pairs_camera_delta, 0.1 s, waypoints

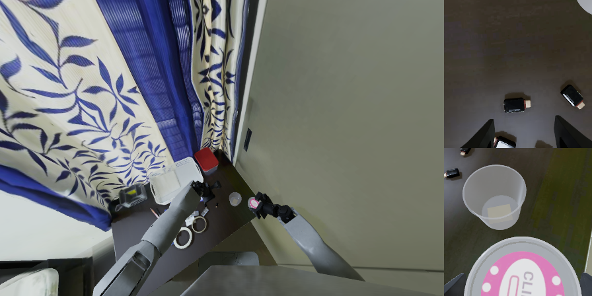R 196 333 857, -55 6 84, 64 -62 46, 83. L -70 312 942, 33 45 83, 44 70 -56, 46. Base. Camera 1005, 0 -60 -80

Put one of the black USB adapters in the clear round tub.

R: position x=+4 y=-3 z=-1 rotation rx=+0.2 ry=+1.1 rz=+1.5 grip=-7 | L: position x=-5 y=+3 z=+3 rotation rx=-0.6 ry=-2.8 rz=+0.3 grip=+1 | base forward=+0 left=+0 turn_left=+0.1
